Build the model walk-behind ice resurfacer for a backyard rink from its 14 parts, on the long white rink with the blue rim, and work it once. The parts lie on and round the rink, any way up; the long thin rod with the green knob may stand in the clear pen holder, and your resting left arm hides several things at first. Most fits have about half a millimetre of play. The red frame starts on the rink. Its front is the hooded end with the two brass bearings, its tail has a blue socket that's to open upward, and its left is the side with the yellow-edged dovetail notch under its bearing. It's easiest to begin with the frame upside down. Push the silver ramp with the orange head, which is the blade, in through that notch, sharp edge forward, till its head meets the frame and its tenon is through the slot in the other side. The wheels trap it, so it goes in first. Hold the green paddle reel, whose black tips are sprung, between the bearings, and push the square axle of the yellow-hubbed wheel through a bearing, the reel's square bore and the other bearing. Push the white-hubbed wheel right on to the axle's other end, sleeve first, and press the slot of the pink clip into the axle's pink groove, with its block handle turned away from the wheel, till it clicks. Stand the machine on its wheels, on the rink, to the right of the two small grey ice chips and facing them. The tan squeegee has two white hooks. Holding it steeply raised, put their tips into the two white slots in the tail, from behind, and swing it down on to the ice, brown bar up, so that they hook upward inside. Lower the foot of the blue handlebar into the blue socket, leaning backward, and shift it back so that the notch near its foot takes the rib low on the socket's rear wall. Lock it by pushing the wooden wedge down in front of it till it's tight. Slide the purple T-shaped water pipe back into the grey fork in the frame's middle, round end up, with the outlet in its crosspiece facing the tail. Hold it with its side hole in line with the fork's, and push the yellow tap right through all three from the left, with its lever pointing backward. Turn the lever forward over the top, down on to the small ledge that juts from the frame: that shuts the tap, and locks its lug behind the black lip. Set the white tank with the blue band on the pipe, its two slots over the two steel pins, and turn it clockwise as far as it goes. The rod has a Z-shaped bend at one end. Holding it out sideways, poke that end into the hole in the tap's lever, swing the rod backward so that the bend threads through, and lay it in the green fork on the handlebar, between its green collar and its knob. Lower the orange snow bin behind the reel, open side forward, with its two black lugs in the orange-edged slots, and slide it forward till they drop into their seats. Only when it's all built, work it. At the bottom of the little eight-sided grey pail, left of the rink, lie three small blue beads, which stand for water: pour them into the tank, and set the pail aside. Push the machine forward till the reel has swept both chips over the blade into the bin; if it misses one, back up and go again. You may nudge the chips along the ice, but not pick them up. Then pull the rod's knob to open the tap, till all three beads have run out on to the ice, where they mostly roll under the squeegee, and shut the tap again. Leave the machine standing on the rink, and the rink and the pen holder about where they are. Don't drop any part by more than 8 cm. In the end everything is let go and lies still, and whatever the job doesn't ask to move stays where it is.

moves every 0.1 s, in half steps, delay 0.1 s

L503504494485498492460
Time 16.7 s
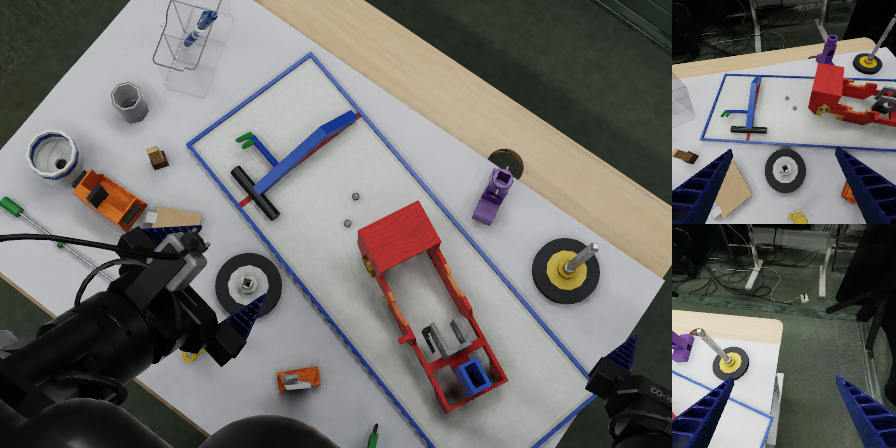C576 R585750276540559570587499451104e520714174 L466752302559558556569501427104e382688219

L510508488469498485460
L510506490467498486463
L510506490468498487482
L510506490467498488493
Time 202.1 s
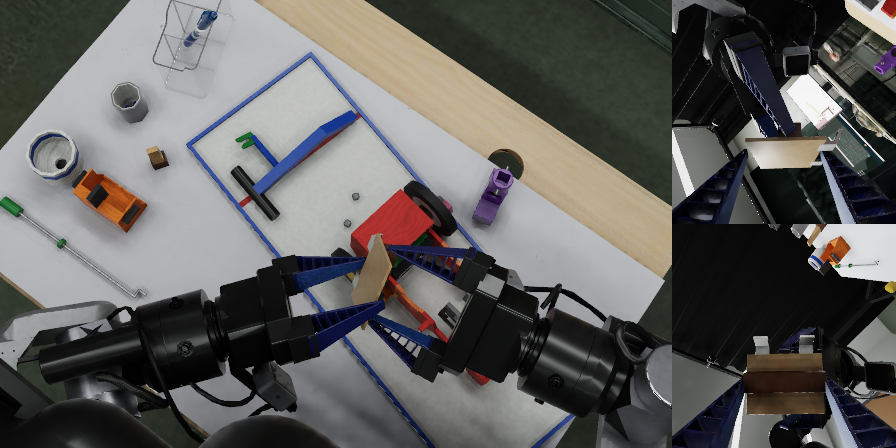C576 R503731294411504546467563430078e551703208 L505729292597500524483569570074e381699257

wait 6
R515506490493502490490 L470502495504500503500
R530510480484502479490 L441504491509500504500
R528510476486500478490 L441506491508500507500
R528510476485500476490 L468506504516498514460
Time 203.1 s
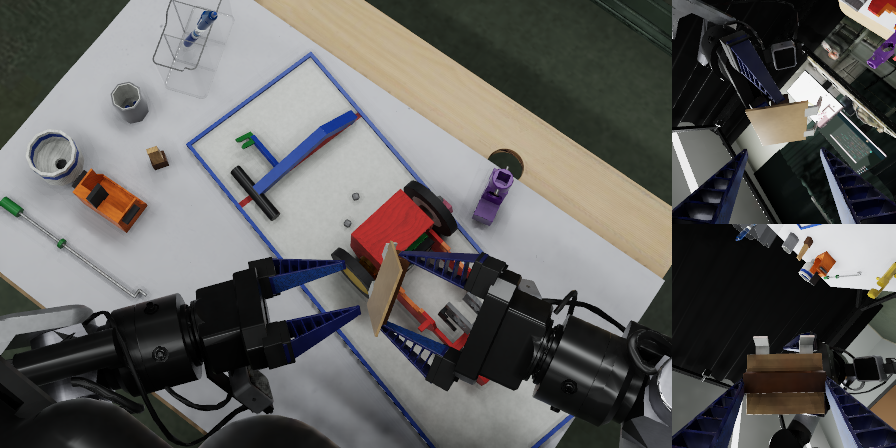C576 R507732292413515547471561426078e555702203 L497730291597501524481566573074e377695256

R535516472481502469490 L486504512526498520460
R541514471482504466490 L492504518529500521474
R536514470484504466490 L493506517530500522493
R533516473486506465490 L494508519530500522500
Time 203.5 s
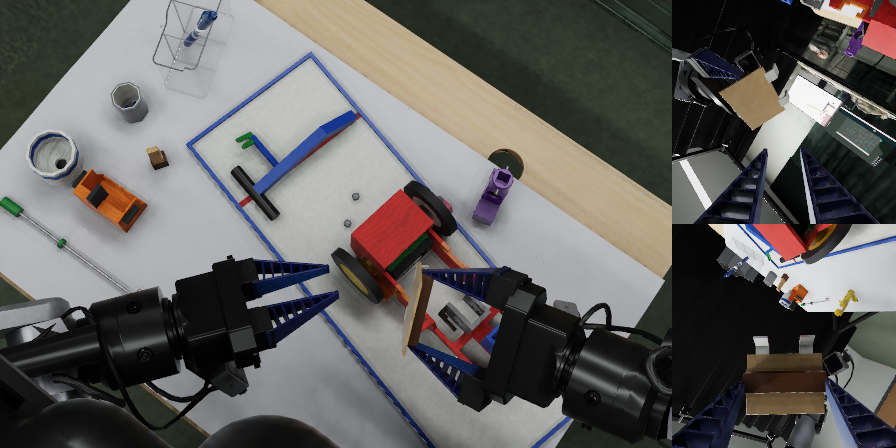C576 R514736287420540545481555418078e564696194 L494731293596510526473547584035e374691255

R532514474488506465490 L495506516527502522500
R530514475492506464490 L496506518528504523500
R532514479495508462490 L496506518530504522500
R528512480498508462490e518474470 L494506519530504522500
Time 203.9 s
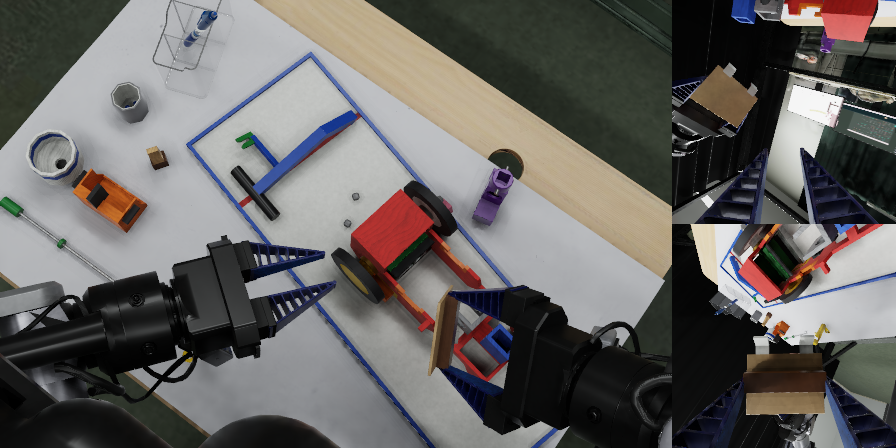C576 R522740282437564545490551415078e571688187 L493733297594521527468522592034e372689255

R525512480501508463490e513478473 L493508517528504523500
R525512482504508464490 L495508516528506523500
R524512481505506463490 L495510516527506522500
R520514482511506465490 L496508518527508522500
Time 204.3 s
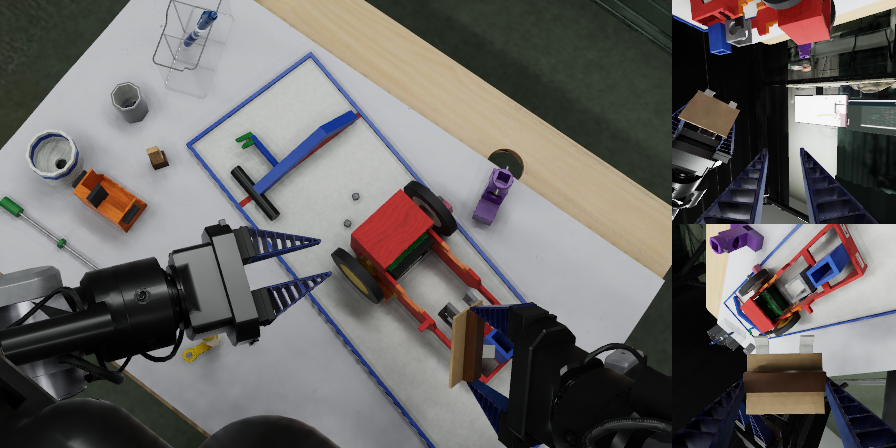C576 R529743279461578549499553415078e574683181 L491735301590531530470496595034e371688257

R518514483513506466490 L496508518528508523500
R517516482514504467490 L497508520528510523500
R518516483517502468490 L498508517527510522500
R518518483520502469490 L498508517528512523500
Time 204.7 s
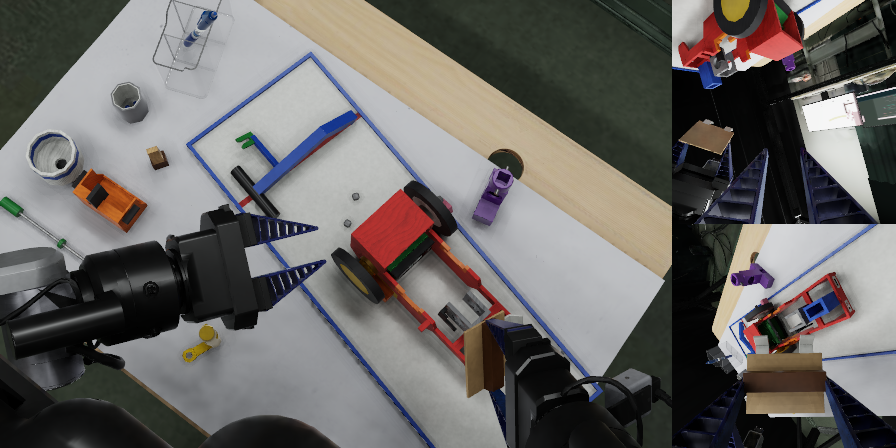C576 R535746276485579559510561421078e572684174 L490738305586540532479472593034e370686263

R514516484523500472490 L497510515526512523500
R512516484525496475490 L498510517526512523500e504492532
R515518485525492475490 L497512515525514525500
R515520485524490478490e451512438 L497512515524514524500
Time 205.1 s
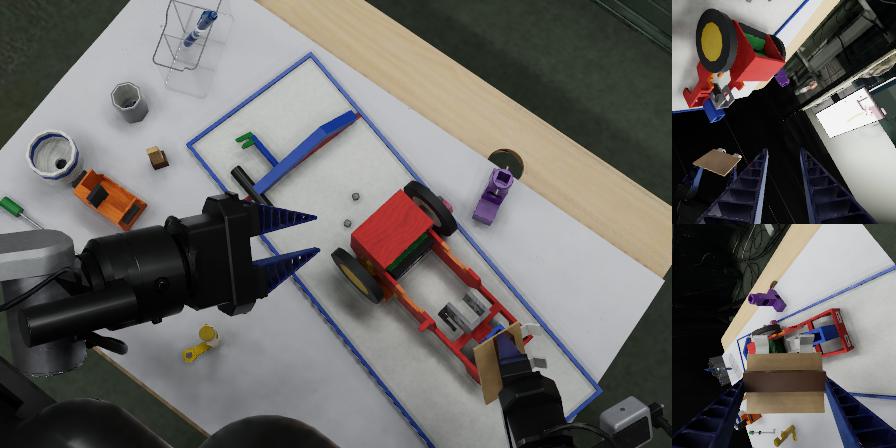C576 R539748275500568573526571435078e565688162 L489741308580549534494451587034e371683270

R517522484525490480490e451510442 L498512517526516523500e508488541
R524520485526488481490 L497514515524516524500
R521522484525482482490 L498514517522516524500
R525522487525478482490 L497514515522518524500
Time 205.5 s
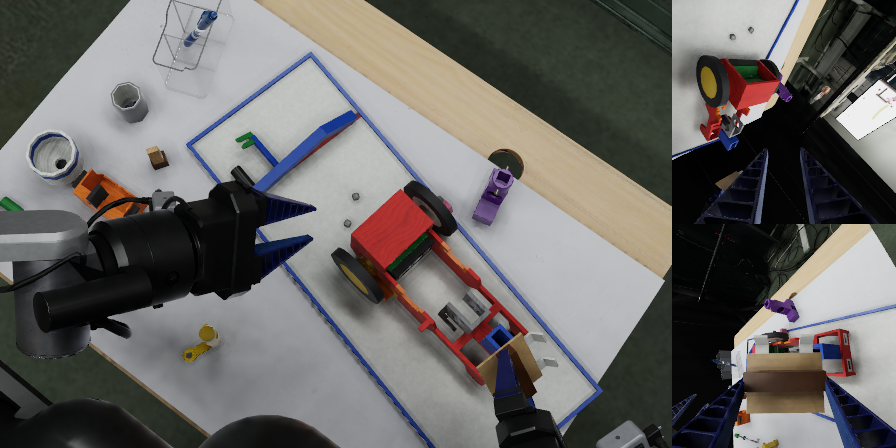C576 R542751273500551586543578454078e557689152 L488744312574557535514436576034e372680279

R525522487524478485490 L498514517522518524500
R526522486521474484490 L497516515521518523500
R524522485519472485490 L498514517521520523500
R524520490516470487490 L494518519520520525500
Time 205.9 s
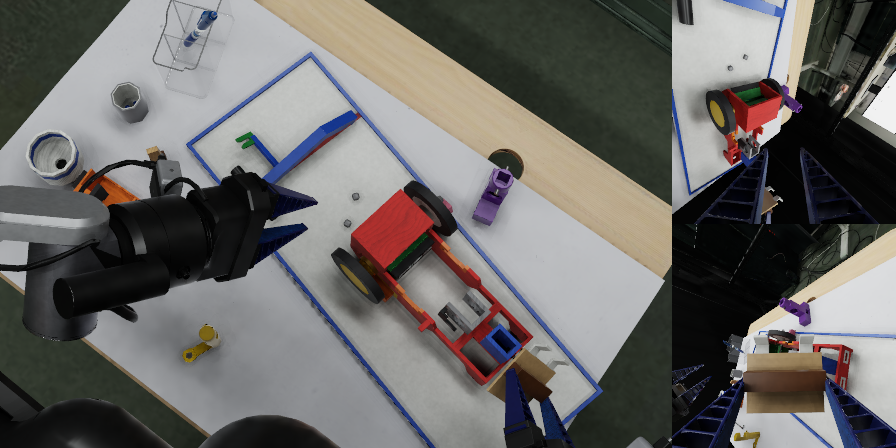C576 R545755271487535593558578478078e557688152 L487747315568564535535429561034e376676289

R521520489514468488490 L495518521520520525500
R522518490511466487490 L495520521518522525500
R522520490507464487490 L493520522518522525500
R522520490504464486490 L493520524518522525500e524490528
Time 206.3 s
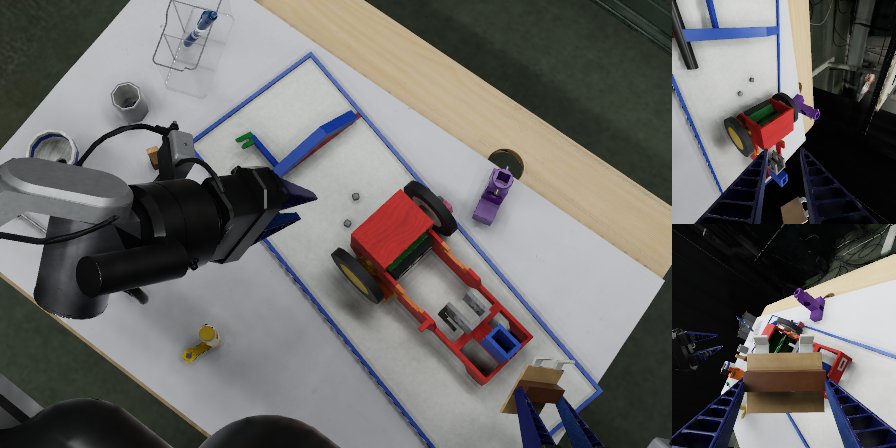C576 R548758269467527590567575502078e563689160 L486751319561571534557430543034e381672298

R522520490504464486490 L493520522518522525500e524494524
R519518492501464488490 L493520524517522523500
R521518493497464486490 L493522522515524524500
R521518493494464485490 L493522524513524525500
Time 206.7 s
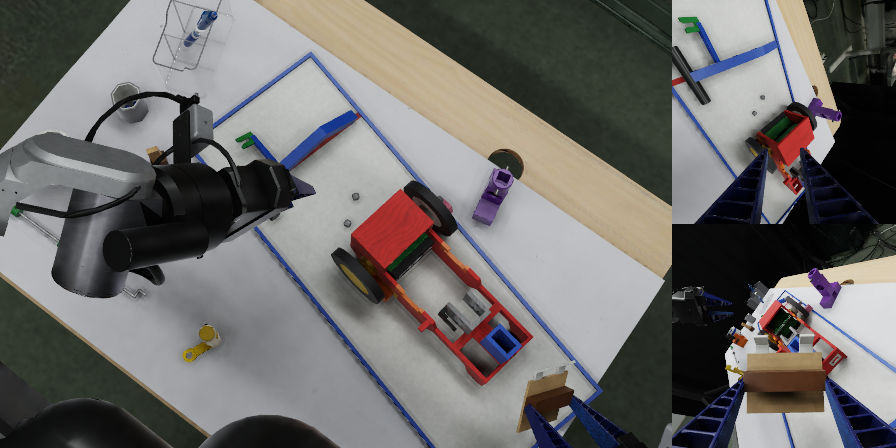C576 R551761266446529579569568523078e569689174 L485755322554577533575438523034e386670304

R520516494492466486490 L494520523513526525500
R518516495492468484490 L493522524515526524500
R518516495488468482490 L493522524512526523500
R516516496487468480490 L493524522510526522500
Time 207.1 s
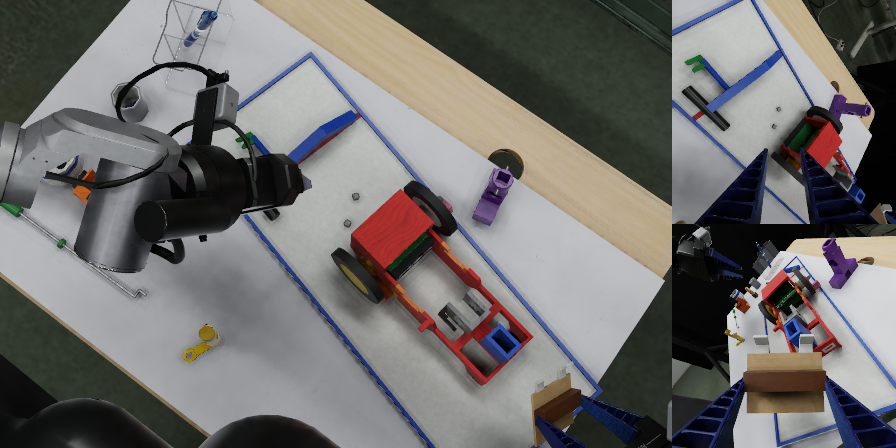C576 R554765264431540561569563537078e571688189 L483760326546583531587451501034e392668309

R516514496487470480490 L494522526510526522500
R515514494484472479490 L493524524508528523500
R513514495482472478490 L495524525510528522500
R510512497483472477490 L495524525509528520500e528506510
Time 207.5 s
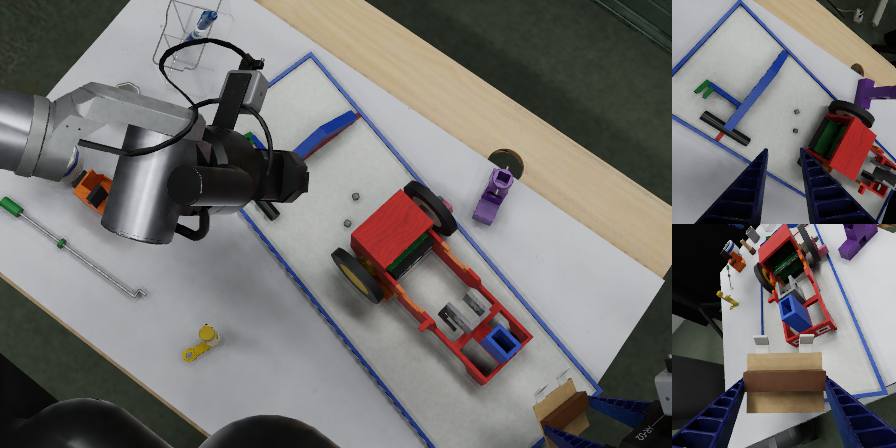C576 R557768263427556540568557545078e572684202 L482765330538588528592467478034e399666314

R511512499482474475490 L493526522506530520500
R511512499481478474490 L494524526504528520500
R505512502483478473490 L493524524504530520500
R504512500484478470490 L494524526503530519500
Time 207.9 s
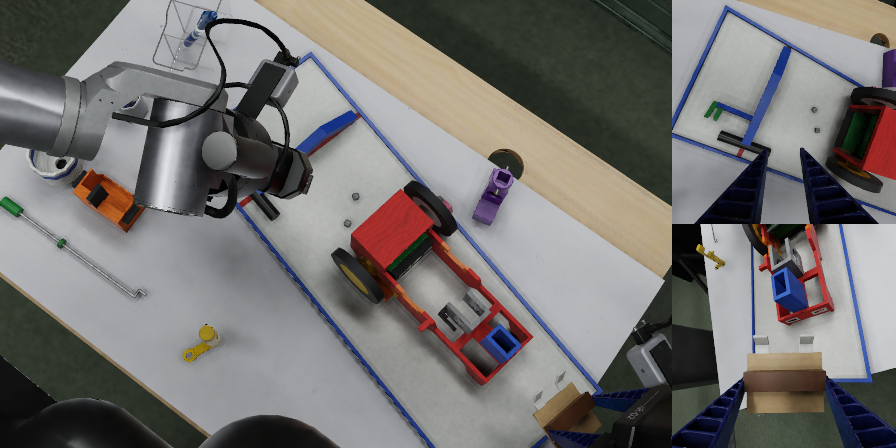C576 R558771262434573518570551550078e573678210 L480771334530593523588482456034e406667316

R505512502484480470490 L493528524503530519500
R504510503484482470490e502460538 L494526528503530519500
R502512504483484468490e496462543 L493526524500530518500
R499510503483484468490 L492526527500530516500
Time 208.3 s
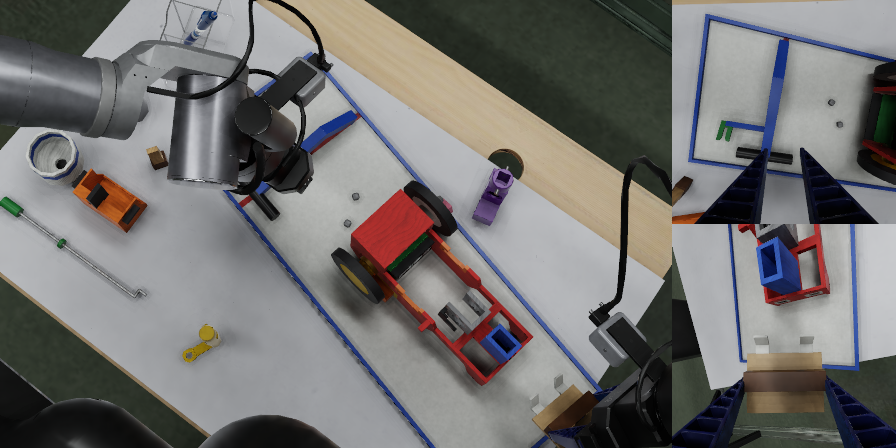C576 R560774262451587500574542553078e574672217 L479776337522596518576494435034e414668318

R497510504485486467490 L492528527500532516500
R498510508487488466490 L497516520501516511500
R496510509488488465490 L498504510
R494510510490488464490 Le496506497
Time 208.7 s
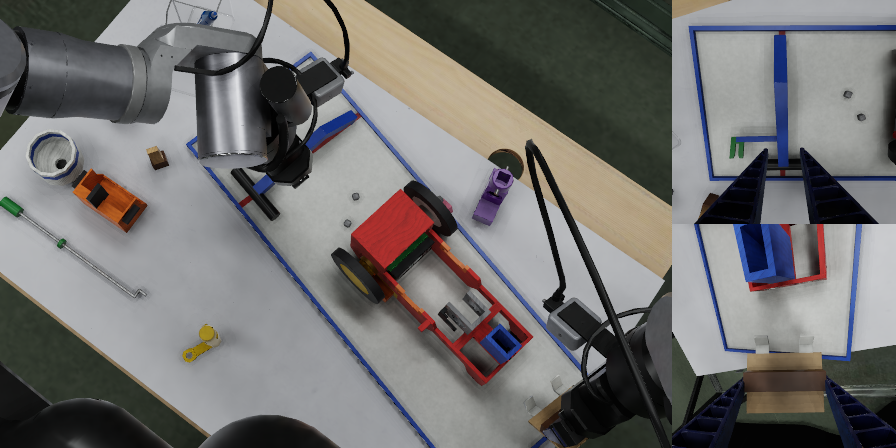C576 R559777263474595486578530555078e570667226 L478781341516598514564500423034e420669318

R491510509490488464490
R490510512489490463490e455518542
R490510515489492463490e449530536
R478512518495498478490
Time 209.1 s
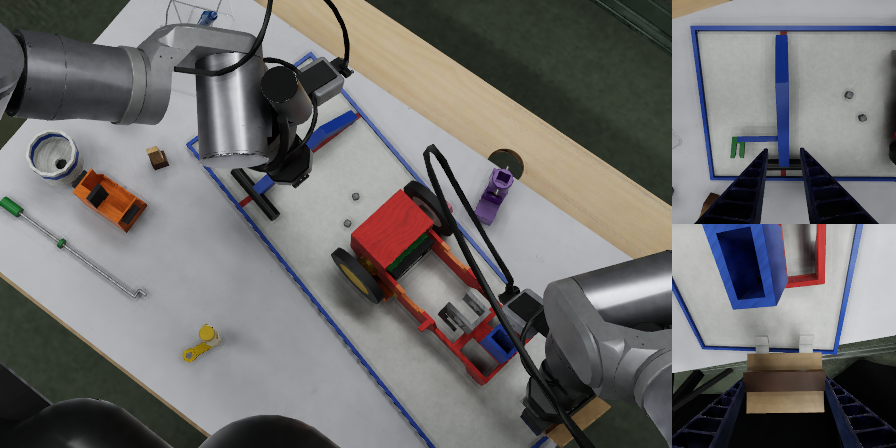C576 R559779265503597477580512559078e562667235 L478781341516598514564501423034e420670318

R481512519498498488490
R491510514500500491490
R490508512499500494490e480522504
R496506509499498494490e480524501
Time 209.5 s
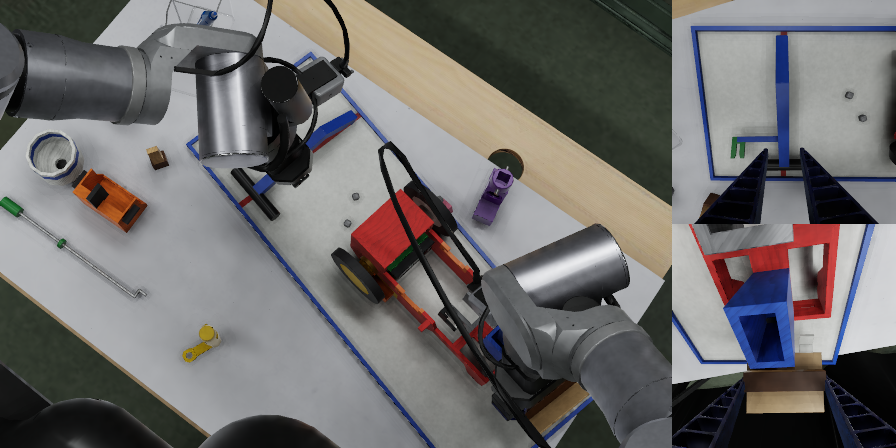C576 R555781268512596475580505560078e554671240 L478781341516598514564501423034e420670318

R489508508
R491506509500500496490
R495504507
R494506506498500496490
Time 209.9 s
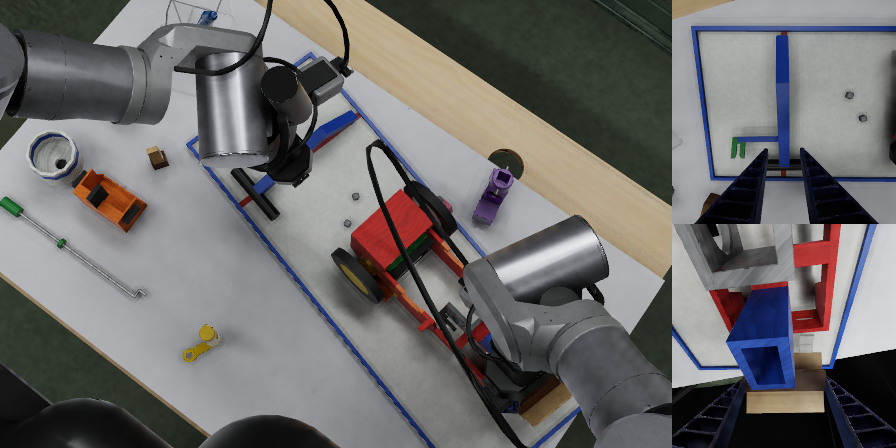C576 R553782270515596475580503560078e550674241 L478781341516598514564501423034e420670318

R499504503
hold
hold
hold
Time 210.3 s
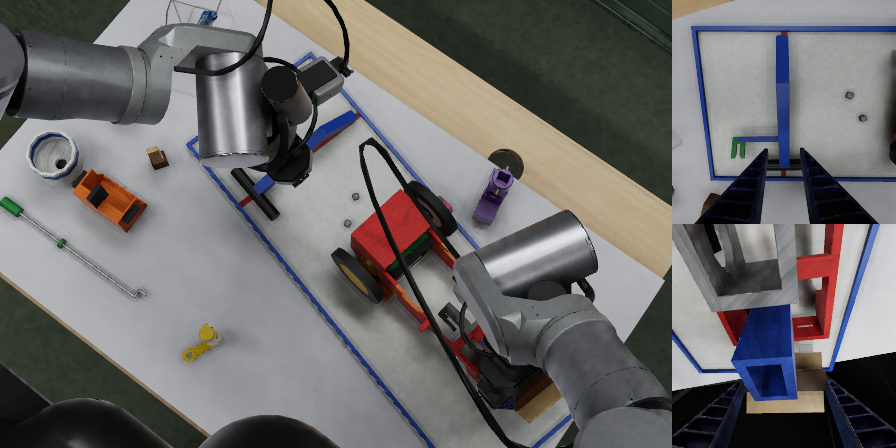C576 R552783271517595474580502560078e547675242 L478781341516598514564501423034e420670318

hold
L501506502
L504514503
L504520503
L504520503
L501520502
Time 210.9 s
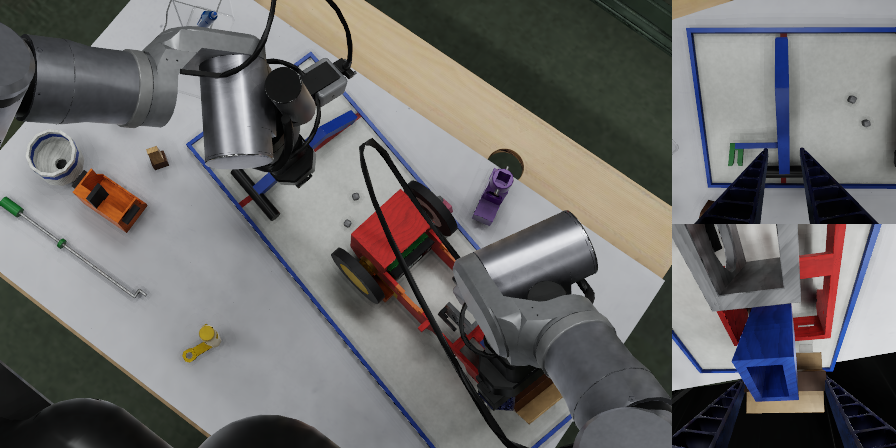C576 R552783271517595474580502560078e547675242 L479783342516598515564501423034e421672318

L500512500
L500512500
L503516501
L501518502
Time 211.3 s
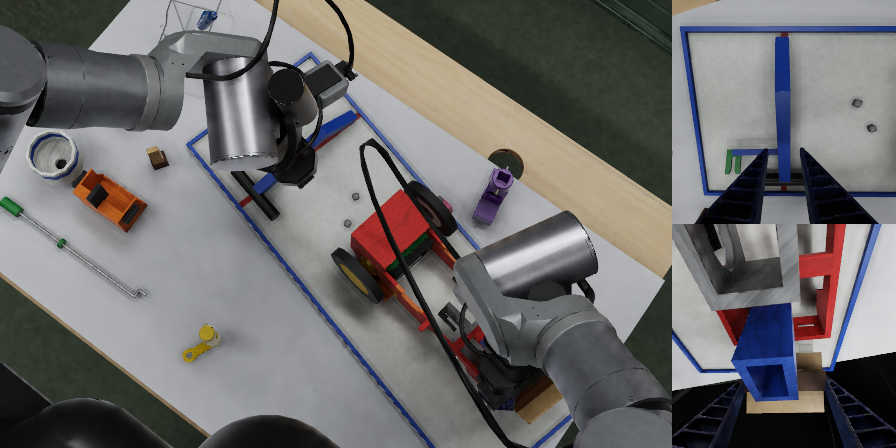C576 R552783271517595474580502560078e547675242 L479786342516598515564501423034e423674317

L499516503
L500514500
L502514499
L500514500
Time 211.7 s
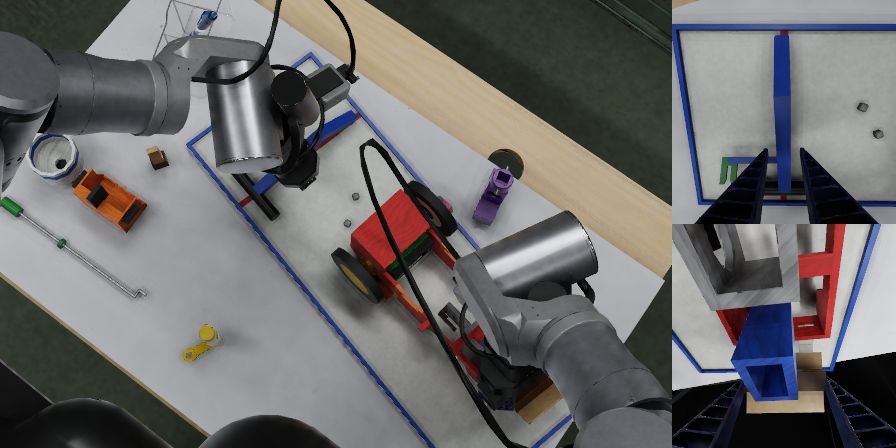C576 R552783271517595474580502560078e547675242 L480789343516598514564501423034e425676316

L501514502
L500510500
L499504498499500498466
L497500499499500498466
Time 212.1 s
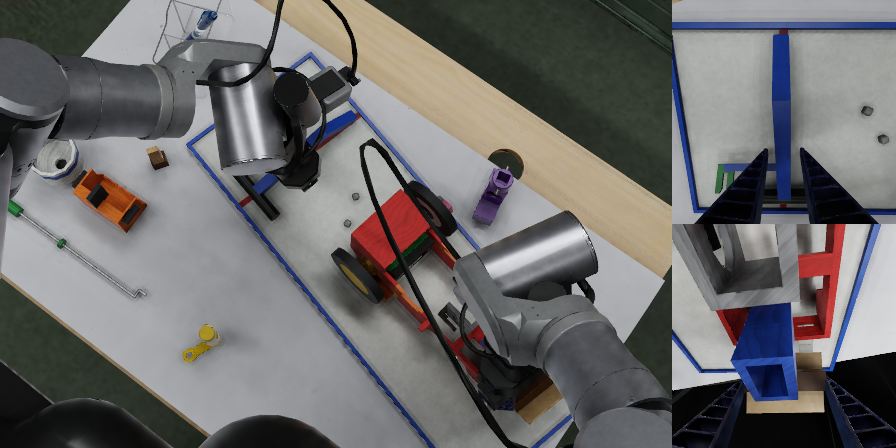C576 R552783271517595474580502560078e547675242 L480791343516598514564501423026e426678315

L497500499500500500481
L501500497500500500487
L502500499500500500487
L502500499500500500487
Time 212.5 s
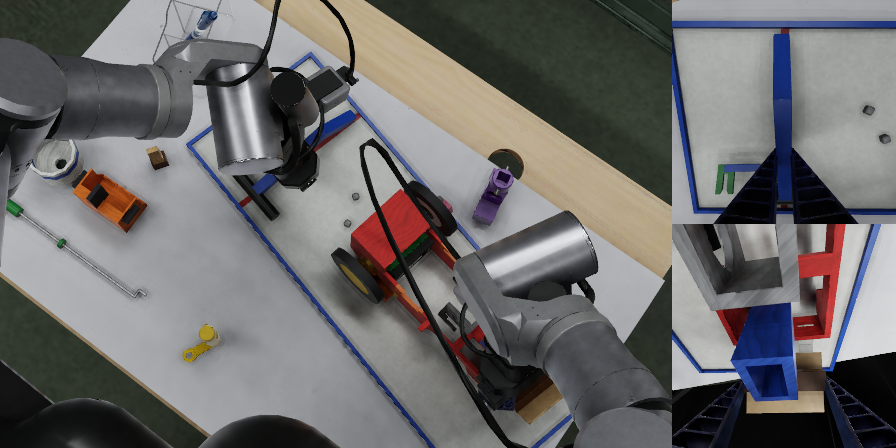C576 R552783271517595474580502560078e547675242 L480791343516598514564501423014e425678315

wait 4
R498500501
R496498502
R494498506
R492498506
R491498509
R491498509
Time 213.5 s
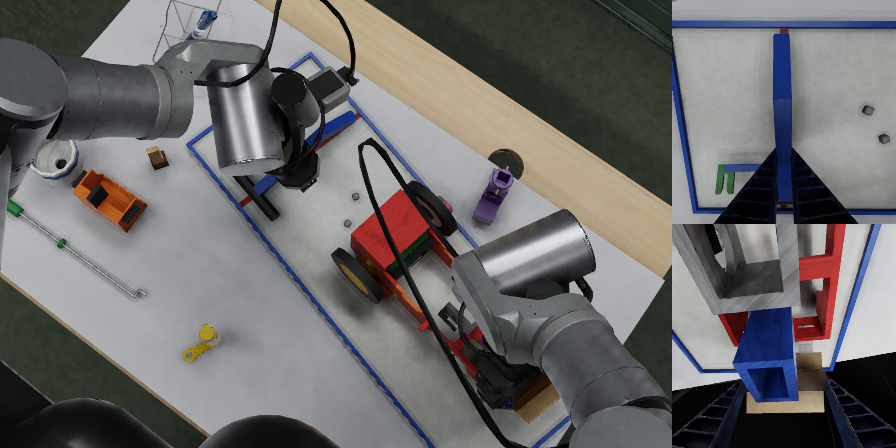C576 R552783271517595474580502560078e547676243 L480791343516598514564501423014e426678315

R489498506
R492498502502498499490
R493498504502492499490
R497498506502488499490
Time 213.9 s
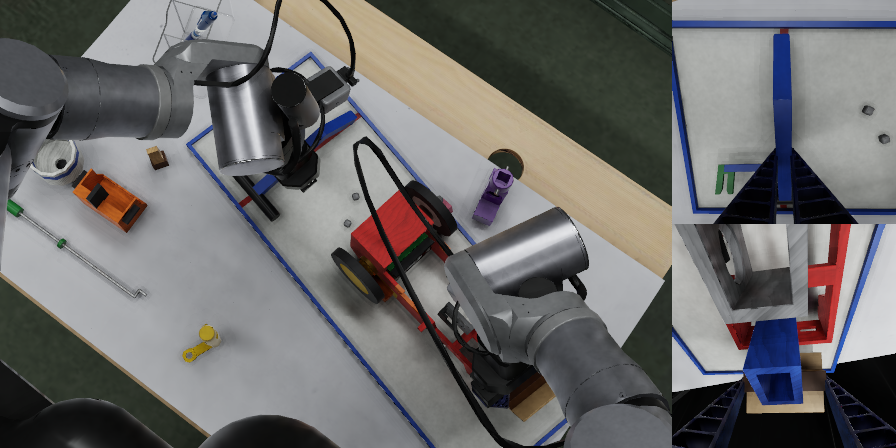C576 R551783272518595474579502561078e546676243 L480791343516598514564501423014e426678315

R496498509502486499490
R496498509502486499490
R496498509502492499490
R493498508e498508496
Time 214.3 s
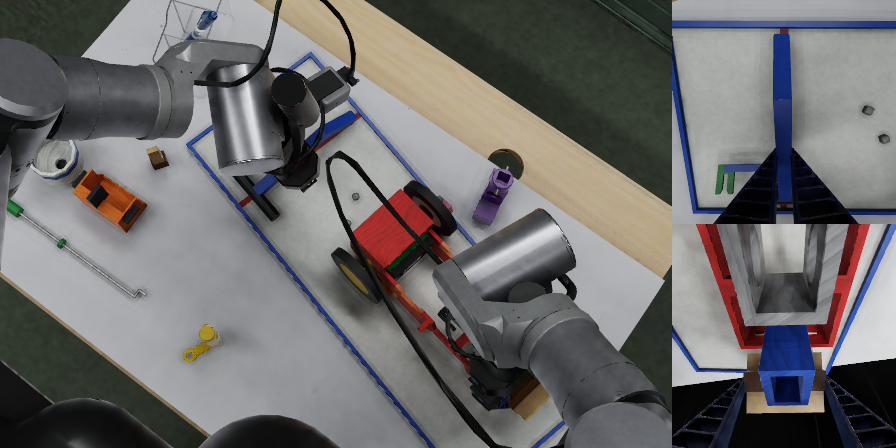C576 R550783272521595476574501567078e546675243 L480791343516598514564501423014e426678315

R492498511e496508497
R485500506
R490498507
R490498507
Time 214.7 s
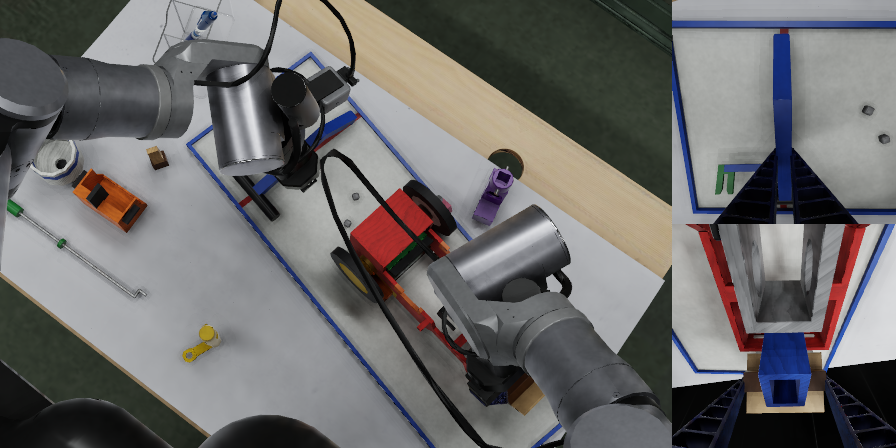C576 R550782274521595477573500568078e545676243 L480791343516598514564501423014e426678315

R492498506
R493498504
R496498502
R496498502
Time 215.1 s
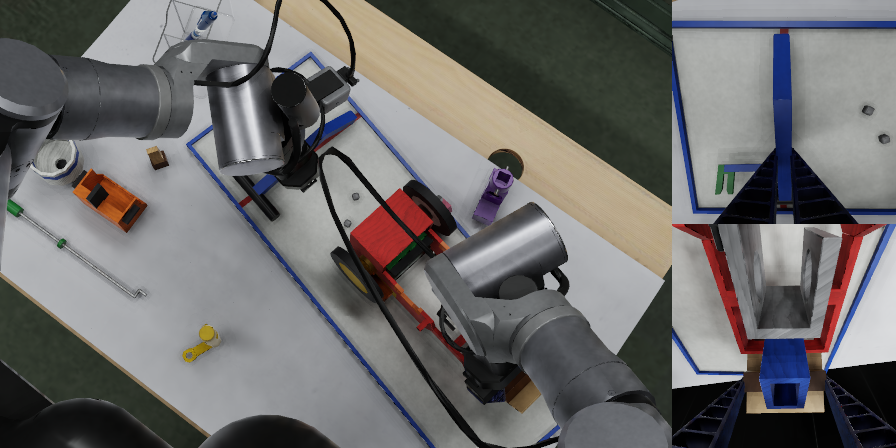C576 R549782274521595477573500568078e545676244 L480791343516598514564501423014e426678315

R495498503
R496498505
R497498504
R496498502
R495498503
R497498504
R497498504
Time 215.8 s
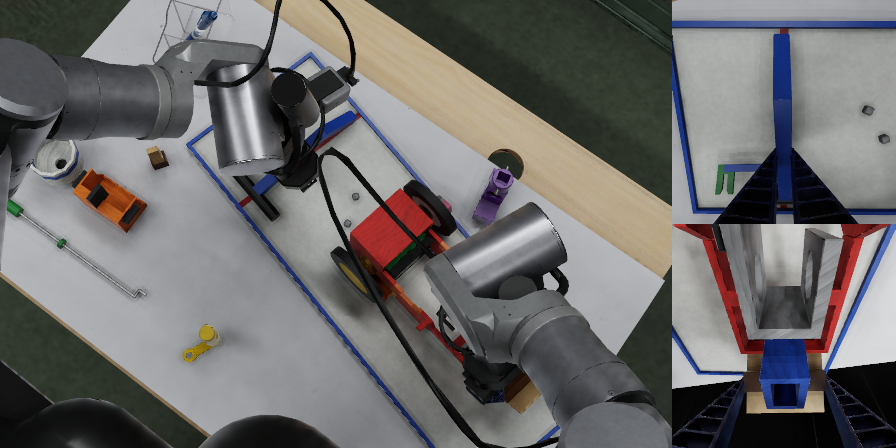C576 R549782274521595477573500568078e545676243 L480791343516598514564501423014e426678315

R496498502
R496498502
R497498504
R497498504
R497498504
R496498505
R496498505
R495498503
R496498502
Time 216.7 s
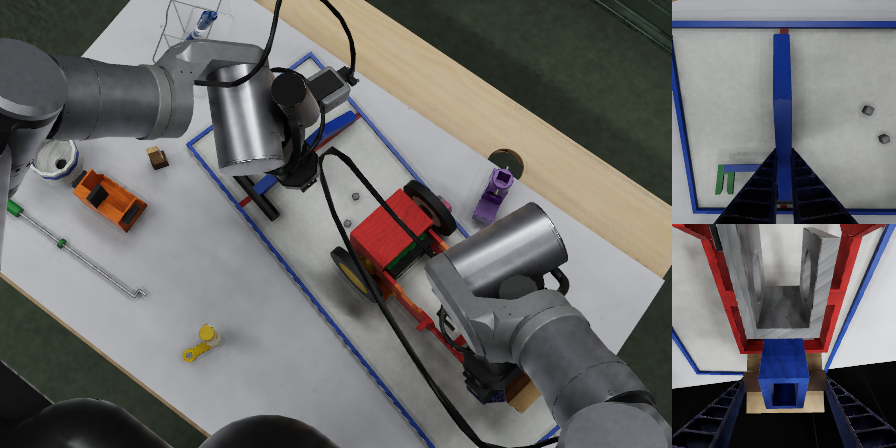C576 R549782274521595477573500568078e545676244 L480791343516598514564501423014e426678315

R496498502
R497498504
R497498504
R497498504
R496498505
R494498506
R491498509501502502490
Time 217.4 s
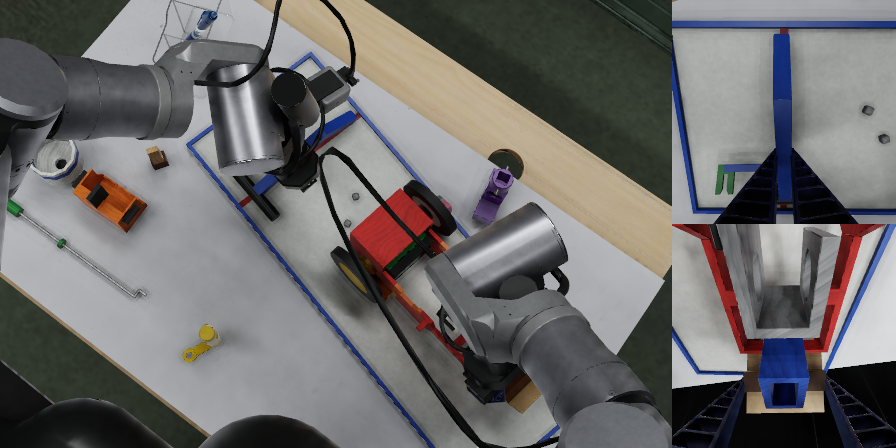C576 R549782274521595477573500568078e546676243 L480791343516598514564501423014e426678315

R494500506510502510490
R498504501521502518490
R501504497523500522490
R493506495521498523490
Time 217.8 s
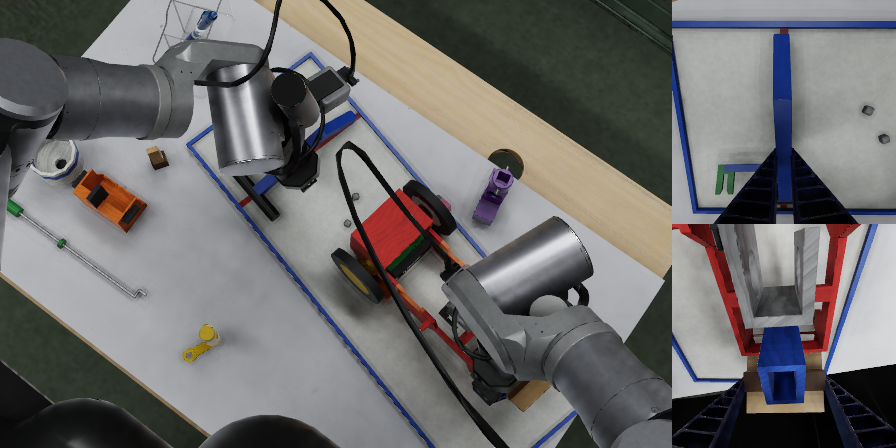C576 R550783275513598486575500567078e554674239 L480791343516598514564501423014e426678315

R494506497523498522490
R495506496524500524490
R494506497523500522490
R494506497522500520490
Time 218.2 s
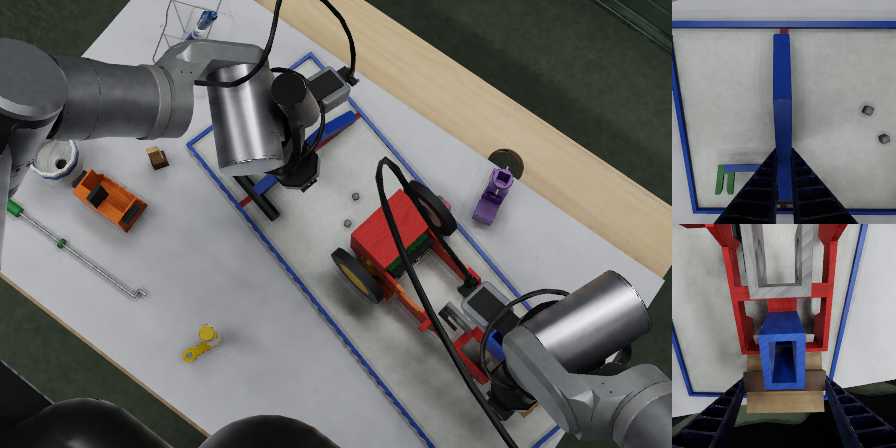C576 R550784274498600503574500567078e567671227 L480791343516598514564501423014e426678315

R492506498520500521490
R496506497520500521490
R496506500522500520490
R496506497522502520490
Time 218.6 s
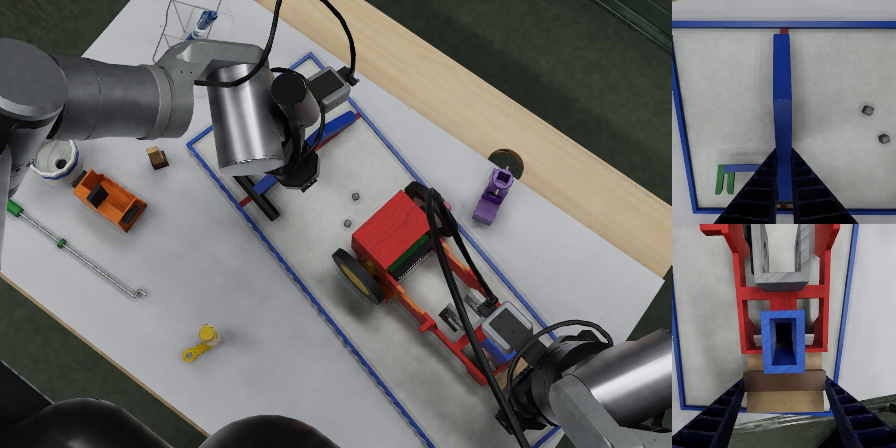C576 R550786274482596520574500568078e574672215 L480791343516598514564501423014e426678315

R495506498519502519490
R496506500518502517490
R497506504517502516490
R501506502517502516490
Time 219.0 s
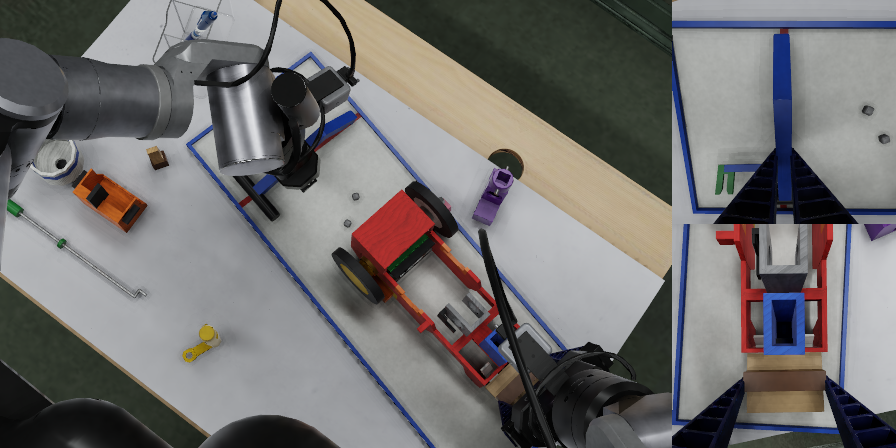C576 R549787273471590531574500568078e576675206 L480791343516598514564501423014e426678315

R501504502518502517490
R503506501517502516490
R502506504517504516490
R500506504518504517490
